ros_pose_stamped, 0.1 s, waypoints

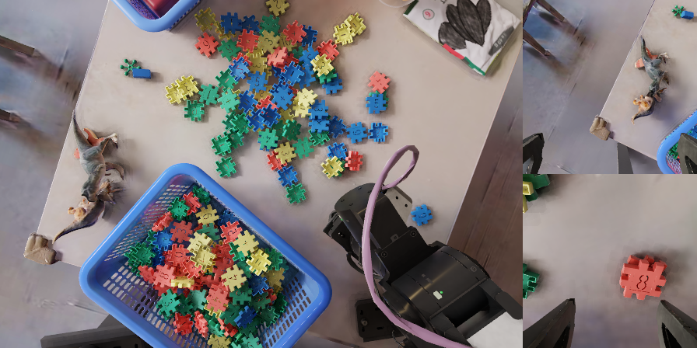R 203 -198 60, 1 1 -100, -72 -69 -2, 53. L 270 352 314, 48 1 -88, -1 -100 -1, 90. Camera 350 -29 550, -7 -5 -100, -12 -99 6
right_pose: {position: {x: 0.2028, y: -0.1979, z: 0.0601}, orientation: {x: -0.920, y: 0.391, z: -0.003, w: 0.008}}
right_gripper: {position: 0.0528}
left_pose: {position: {x: 0.2705, y: 0.3520, z: 0.3139}, orientation: {x: -0.969, y: 0.004, z: -0.246, w: 0.005}}
left_gripper: {position: 0.0896}

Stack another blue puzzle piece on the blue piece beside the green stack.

right_pose: {position: {x: 0.2416, y: -0.1593, z: 0.0658}, orientation: {x: -0.998, y: 0.061, z: 0.005, w: -0.008}}
right_gripper: {position: 0.0541}
left_pose: {position: {x: 0.2705, y: 0.3519, z: 0.3139}, orientation: {x: -0.969, y: 0.005, z: -0.246, w: 0.005}}
